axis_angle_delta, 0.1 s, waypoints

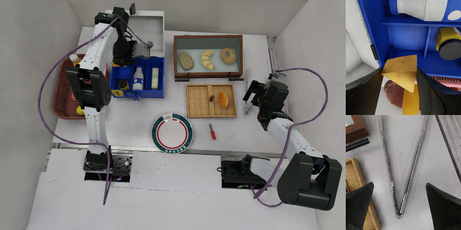R 335 -370 102, 78 -26 -57, -31 -95 0, 85. L 476 275 128, 11 -8 -99, -99 0 -11, 49. Camera -26 25 839, 31 0 -95, 5 -100 2

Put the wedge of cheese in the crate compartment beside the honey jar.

right position: 4.1 -1.3 2.5; rotation: -0.21 -0.97 -0.09 23.2; gripper: 8.6
left position: 1.0 0.0 -3.0; rotation: 0.36 -0.93 0.04 0.2; gripper: 3.9
